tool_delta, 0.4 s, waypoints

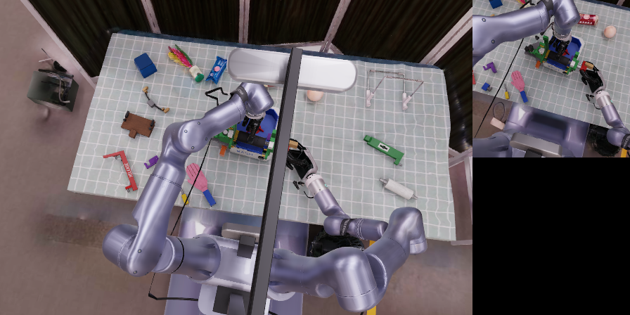R 164 1054 348, -62 -58 52, 19 54 82, 56, tips -33 87 123, -48 132 140, -41 79 80, -55 82 68, -71 77 58. L 49 1038 372, 4 69 -73, 20 71 68, 35, tips 10 99 124, 30 124 149, 33 77 94, 46 80 80, 63 78 73. Camera 1177, 0 96 28, 100 0 0

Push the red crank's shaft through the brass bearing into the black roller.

R500501502501500500477t500500500i500499500m500500500 L499500500500500500479t500500500i500499500l500500500
